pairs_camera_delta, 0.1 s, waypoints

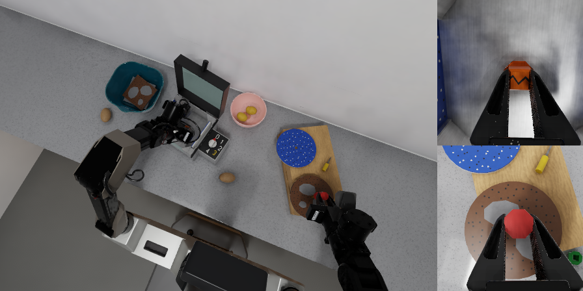R 324 160 683, 11 -52 85, 99 15 -3, 24. L -133 -69 874, 25 -16 95, 83 54 -13, 20. Camera 907, 0 -24 -97

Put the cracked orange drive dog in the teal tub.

R: position x=+0 y=+0 z=+0 rotation rx=-0.1 ry=+0.0 rz=+0.1 grip=-7 | L: position x=-1 y=-1 z=+0 rotation rx=+0.2 ry=+0.1 rz=+0.4 grip=-6
